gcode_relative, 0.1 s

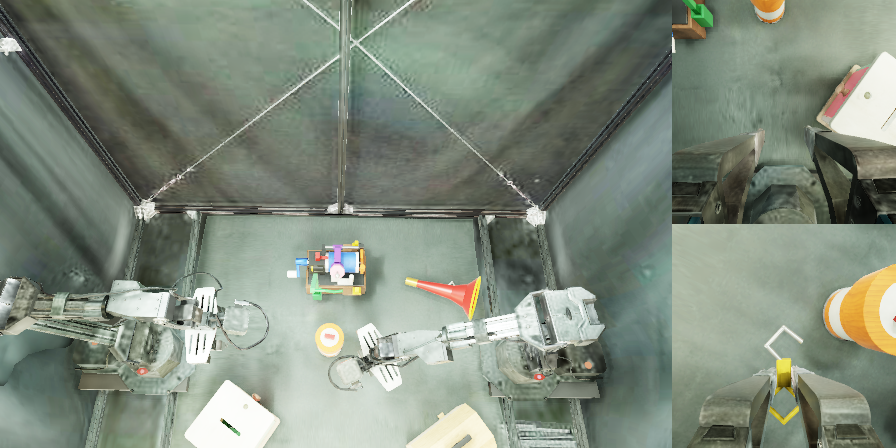R -24 -65 77, 1 30 -95, 87 46 15, 11. L 1 254 237, 0 -30 -95, -100 -1 0, 32. Camera -229 12 1245, 45 0 -89, 2 -100 1

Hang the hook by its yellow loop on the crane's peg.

T1 G91 G1 X3.2 Y-0.7 Z6.8 A0.7 B-2.3 C3.2 S0.0
T2 G91 G1 X0.0 Y0.0 Z0.0 A0.0 B0.0 C0.0 S31.7
